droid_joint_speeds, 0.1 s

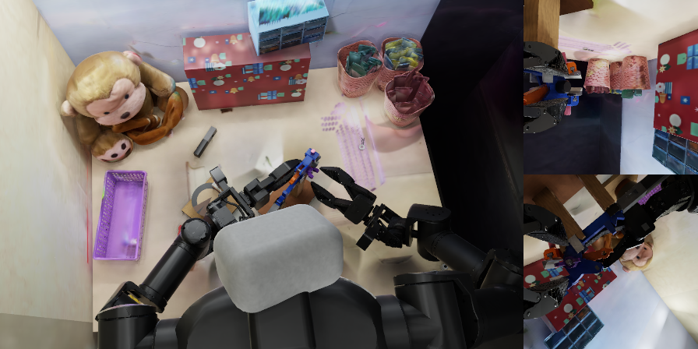R joints -10 -53 52 -76 24 -44 -31, 407 -162 145, 69 73 4, 42 -44 79, 51. L joints -12 20 -41 -82 106 21 -14, 447 -105 146, 54 -84 -2, 2 -1 100, 32. Camera 6 15 1266, 35 -2 -93, -10 -99 -2

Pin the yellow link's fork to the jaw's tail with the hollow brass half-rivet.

[0.03, -0.04, 0.00, -0.01, 0.01, -0.03, -0.04, 0.44, 0.00, 0.00, 0.00, 0.00, 0.00, 0.00, 0.00, 0.64]
